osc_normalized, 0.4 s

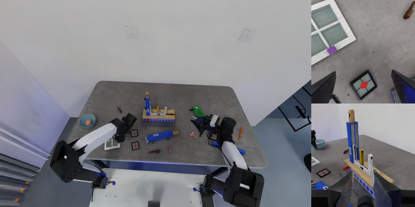R 325 -214 239, 54 83 -13, 83 -55 -4, 24. L 294 221 116, 42 26 -87, 90 -24 36, 75. Camera -105 -5 890, 64 3 -77, 5 -100 1

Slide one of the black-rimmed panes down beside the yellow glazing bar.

[0.001, 0.001, 0.005, 0.000, 0.000, 0.000, 0.47, 0.096, -0.149, -0.170, -0.241, 0.242, 0.277, -0.72]
